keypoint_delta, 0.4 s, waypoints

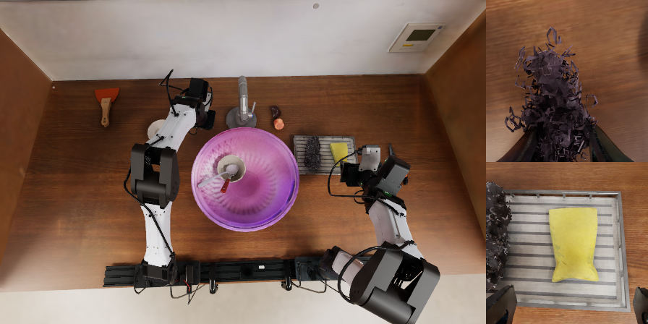R 376 807 302, -2 69 72, 100 0 2, 73. L -135 861 487, 3 94 33, 99 2 -14, 32. Camera 915, 1 93 36, 100 -1 0

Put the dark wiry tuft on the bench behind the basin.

R500500500495500500504500500 L501534505500499502509501502
